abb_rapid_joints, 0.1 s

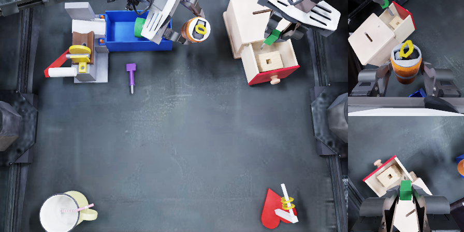R joints -41 -15 26 8 74 73, 165 -220 193, -3 14 -99, 43 90 11, 17. L joints 32 20 0 -38 43 -90, 201 -51 162, -11 -64 -76, -82 49 -30, 53. Camera -108 3 744, 18 0 -98, -2 -100 0
T_ROB_R: MoveAbsJ [-40.5,-15.5,25.6,7.8,73.7,73.5], vmax, fine, tool0;
T_ROB_R: g_MoveTo 17.2;
T_ROB_L: MoveAbsJ [32.1,19.7,0.5,-38.3,43.1,-90.2], vmax, fine, tool0;
T_ROB_L: g_MoveTo 53.2;

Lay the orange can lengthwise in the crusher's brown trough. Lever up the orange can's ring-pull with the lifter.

T_ROB_R: MoveAbsJ [-40.9,-17.9,33.3,5.3,68.3,62.5], vmax, fine, tool0;
T_ROB_R: g_MoveTo 0.0;
T_ROB_L: g_MoveTo 12.4;
